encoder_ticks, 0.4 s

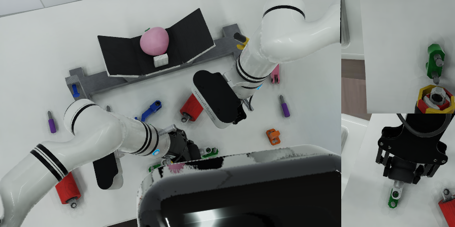R joints 62 82 -150 -89 -102 -62 -221, 309 -108 102, 2 16 -99, 94 32 7, 0. L joints -35 -112 130 82 123 61 -323, 253 -32 52, -2 -51 -86, 100 5 -5, 43. Camera 16 71 922, 36 -9 -93, -24 -97 0
2756,2981,341,1036,892,1347,-466,0,1654,779,3522,2979,3453,2741,-1623,43

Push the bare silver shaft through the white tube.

2678,3007,338,983,813,1362,-316,0,1654,779,3522,2979,3453,2741,-1623,0
